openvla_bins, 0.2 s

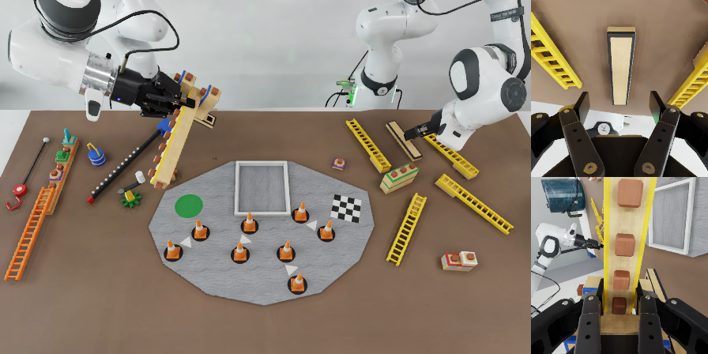R -179 -159 865, 85 24 46, -52 41 75, 33. L 450 -128 1128, -21 13 97, -93 27 -24, 72. Camera 890, 3 -59 -81

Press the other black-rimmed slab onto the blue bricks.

128 128 128 128 128 128 0 126 129 134 128 128 128 209
